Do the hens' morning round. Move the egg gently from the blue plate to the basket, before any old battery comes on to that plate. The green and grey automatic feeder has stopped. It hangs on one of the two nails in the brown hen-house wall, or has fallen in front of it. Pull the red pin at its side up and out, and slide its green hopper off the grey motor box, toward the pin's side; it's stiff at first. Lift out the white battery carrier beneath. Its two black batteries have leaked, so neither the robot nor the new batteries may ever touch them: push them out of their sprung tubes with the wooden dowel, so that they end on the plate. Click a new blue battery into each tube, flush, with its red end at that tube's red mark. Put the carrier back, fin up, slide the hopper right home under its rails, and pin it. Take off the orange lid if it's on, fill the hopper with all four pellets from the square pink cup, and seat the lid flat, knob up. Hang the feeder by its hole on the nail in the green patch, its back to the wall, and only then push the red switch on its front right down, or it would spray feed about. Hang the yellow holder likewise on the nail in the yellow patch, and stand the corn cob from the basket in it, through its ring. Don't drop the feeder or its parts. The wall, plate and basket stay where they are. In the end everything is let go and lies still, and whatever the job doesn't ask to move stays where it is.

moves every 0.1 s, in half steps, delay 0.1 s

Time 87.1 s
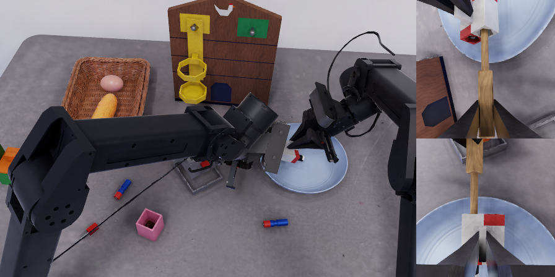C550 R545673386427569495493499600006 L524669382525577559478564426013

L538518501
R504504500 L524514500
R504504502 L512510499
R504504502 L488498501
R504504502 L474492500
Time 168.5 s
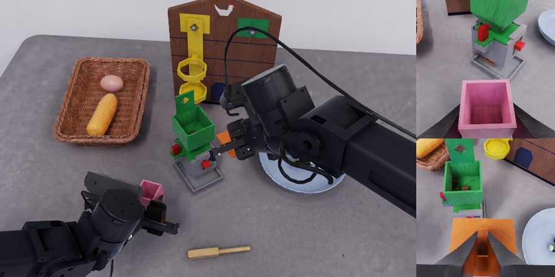C550 R510634366467571562588500547009 L474670347534552578593495463038

R414500579502490502493 L497572490506512500490
R429512566500492502493 L504548502508504493490
R455524546 L511518509509500491490
R472530528 L509506509507498491490
R483526519 L505498510506498494490
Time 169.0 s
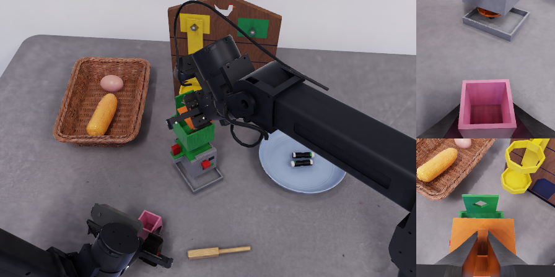C550 R496638380464571560586500551009 L473685345538552576590497458038

R485522519 L500500506
R491516513
R493514509
R494508506
R496508504
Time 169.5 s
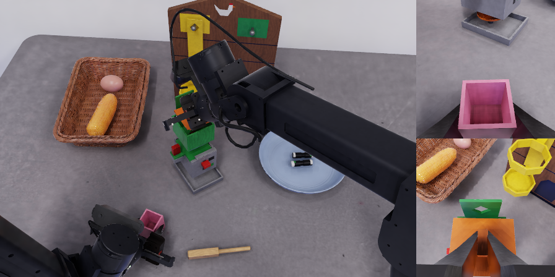C550 R495640382464571561586500551009 L474685345538551577591496458038

R496506502
R496506502
R496504502
R496504502
R496504502
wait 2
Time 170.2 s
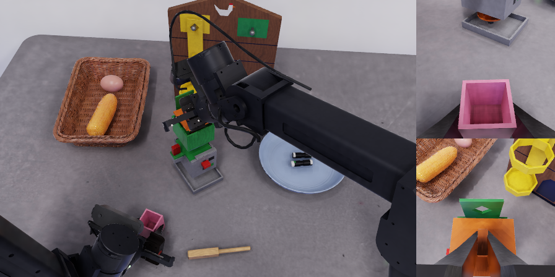C550 R495641382464571560586500551009 L474685346538551577591496458038

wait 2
R498500502 L498500500500500502526
R498504502 L500500500500500502526
R498508502 L498492494500500500522
R496514504 L497478490502500498505
R498520502 L488458475
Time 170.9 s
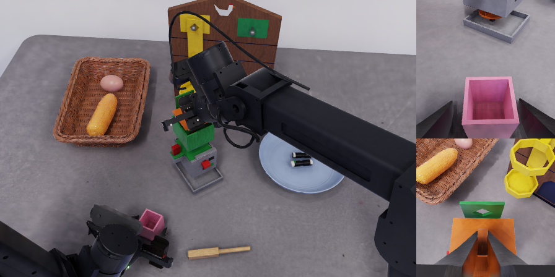C550 R494642383463570561586500551009 L473682344538550577590497457062

R500524500 L481444459
R502518498 L457424485493494511500
R500512498 L439412519486490521500
R500508498 L434410551476490528500
R502506498 L435420565470494530500
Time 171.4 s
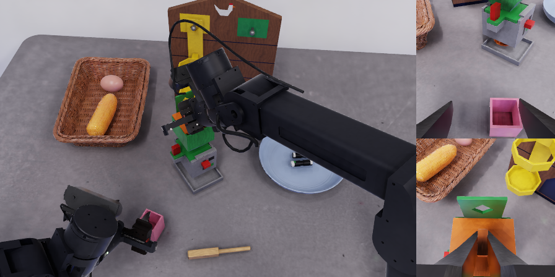C550 R494645383463570561586500551009 L461661349526559576594502466063

R502506498 L444436585468496527500
R502506498 L451448598466496523500
R500504498 L460466611465494517500
L463476619465494513500
L465494623466492507500
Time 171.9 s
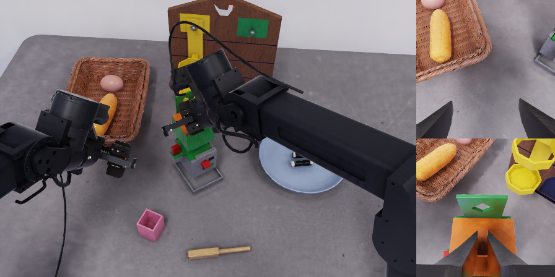C550 R494645383463571561586500551009 L450652373509580559596509473063

L467506623468492502500
L473520622470492498500
L477532620471492494500
L481542612475492492500
L482548604477492492500
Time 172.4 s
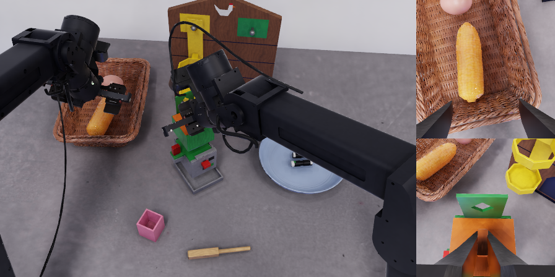C550 R494645383463571561586500551009 L441658405504592540598504481063

L488544581481494491500
L493538565485496493500
L499524540491498493500
L502516526494498494500
L507506512
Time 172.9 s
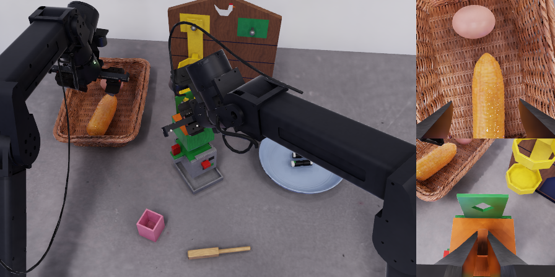C550 R494645383463571561586500551009 L438666420505595531599499485063

L506504504
L506502500
L508500501
L508502501
L506502504
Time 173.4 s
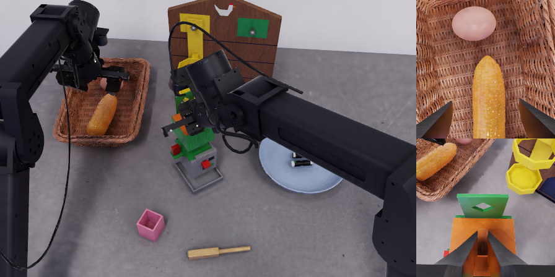C550 R494645383463571561586500551009 L438666420506595530599499485063

L504502504
L504500500
L504500500
hold
R502500500500500500540
R502500500500500500540
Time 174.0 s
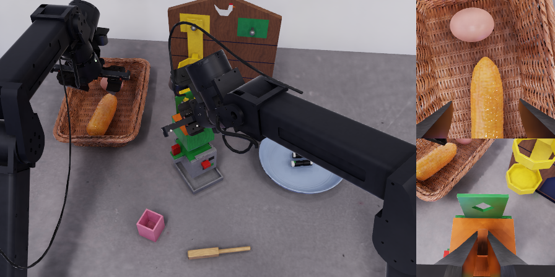C550 R494646383463571561586500551027 L438666420507595530599498485063

R504492496500500500540
R506482494500500500540
R514462479500500500533 L500514504
R522444468502500500519 L501526508
R541468439517498509506 L501548514500498500500
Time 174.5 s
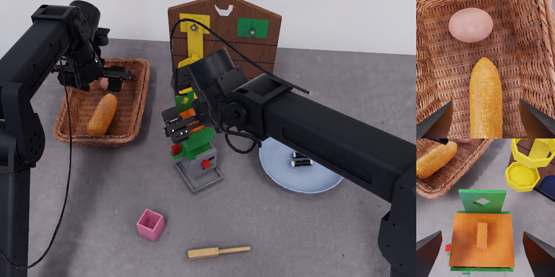C550 R496640380463570561586500552083 L438668421507595529599498485063

R560508413529498516500 L502560520
R554554426544500525500 L502556522
R538572447555502532500 L504546520
R514582479553502532500 L501528516
R496574502551502532500 L501518510
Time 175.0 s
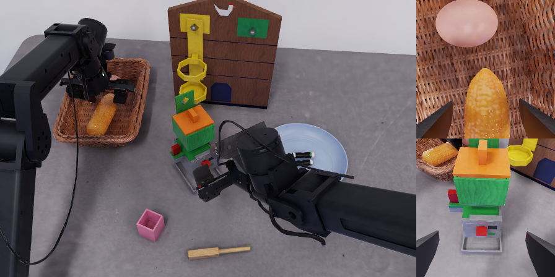C550 R508659361453546575585499553084 L439680424507595529599497486063

R485552517540502527500 L498510506
R484536521532504522500 L498504504
R486512521523504516500
R495510512515502509500
R498498506508502505500
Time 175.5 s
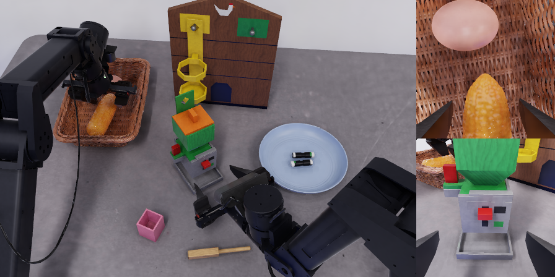C550 R504671365449523583585500552084 L439681425507595529599497486063

R502496504
R502496502
hold
hold
hold
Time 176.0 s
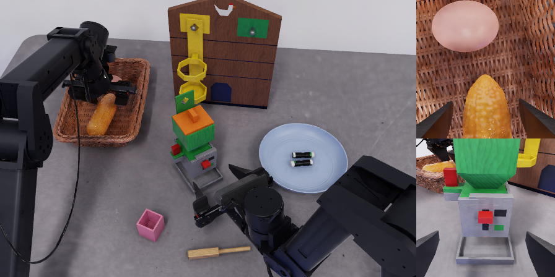C550 R504671365449521583585500552084 L439681425507595530599497486063

hold
hold
hold
R497502508 L500500500500500500460
R491502519 L502500500500500500460
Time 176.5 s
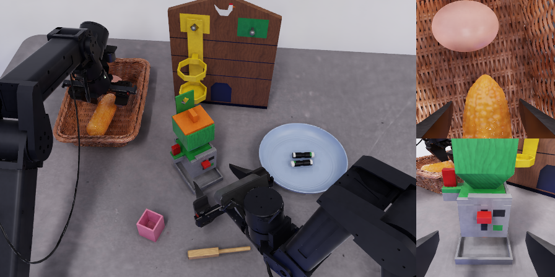C550 R504671365449521584586500552084 L439681425507595530599497486050

R479506540 L500500500500500500460
R468512555 L500500500500500500460
R466518555 L500480496500500500460
R468518551 L500462494500500500460
R475516540 L499430488
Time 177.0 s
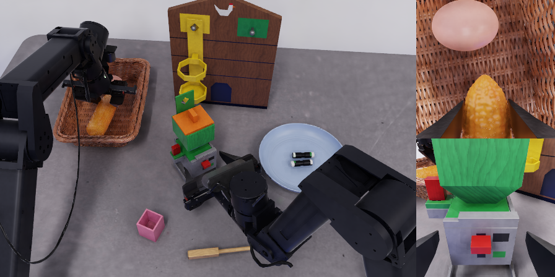C550 R498673377451520585586500550084 L439680424507596529599497486041

R479514534 L499406484
R486510521 L497416484
R491508513 L499444486
R494506506 L499476488
R498506504 L499492492
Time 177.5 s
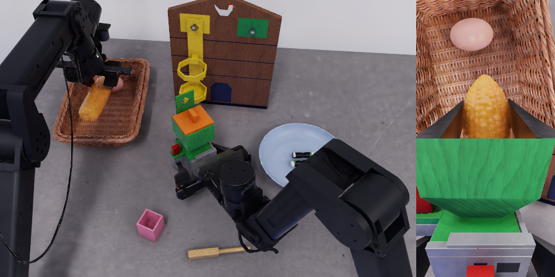C550 R495674382451520584586500551084 L439665423507595530599497486041

R498504502 L500498496
R498504500
R498504500 L500496498
R498504500
hold
hold
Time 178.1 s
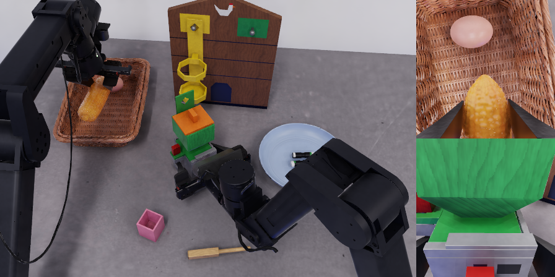C550 R495675382450521584586500551084 L439665422507595529599497486041

hold
hold
R500500500502498500460
R500500500502500500460
R500498500502500502460 L508484501506500498490
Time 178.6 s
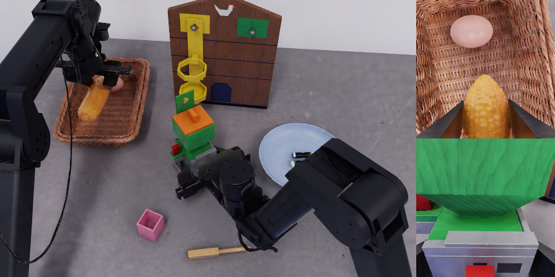C550 R495675382449521583585499552060 L439665422507595529599497486041

R500498500500500502460 L516470501512502497490
R500490500502500502460 L538432503531506492490
R500484500502500500460 L559400508547508486490
R502466500 L579376514563512479490
R500446500 L587370515570516475490
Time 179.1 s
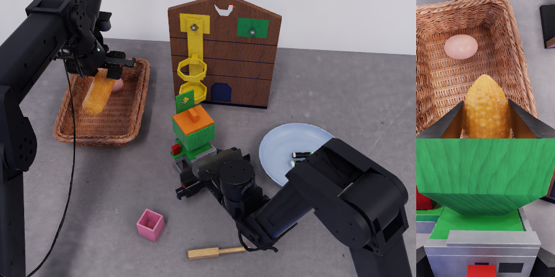C550 R495675382450523583585499552060 L448648421514585551598495480041

R515418513504510504490 L591380515572518472490
R526390528509520507490 L591384515574518470490
R563388559511546509490 L593392513576520470490
R591400581511566509490 L593394511576522468490
R609438590509576509490 L593402509576522468490
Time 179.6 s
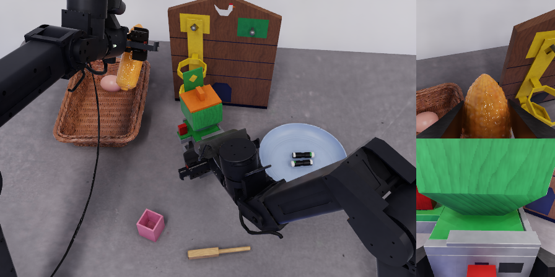C550 R504662388469526592594497533060 L469625422539541583592491461041

R615464589509578509490 L591408505576522466490
R590486577509562507490 L588422499574524466490
R565498565509546507490 L586436497572524468490
R532488552511524507490 L572464494562522473490
R515474543511512507490 L560480491552518476490
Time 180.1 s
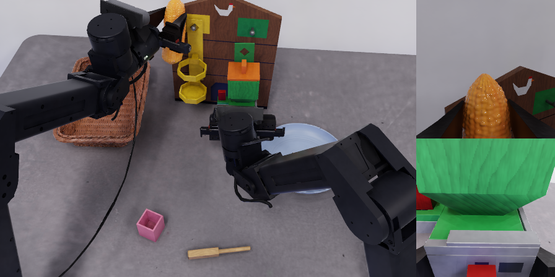C550 R522665405510526596599495491060 L491613423558481579581497441041

R506464530513506509490 L531498492533510483490
R502464522513504509490 L513510493517506491490
R499468514511502507490 L502508494508502495490
R499466512511502507490 L502512496
R499462510513502507490 L500508498
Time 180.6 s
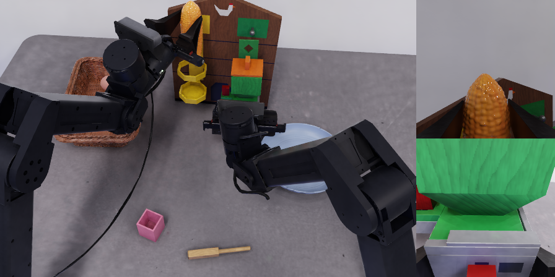C550 R523665408511526596599495490060 L493614422559469575578499438041

R499464508513502507490 L502506500
R499464508511502507490 L502504500
R499464508511502507490
R501470508510502505490
R502476504508502505490
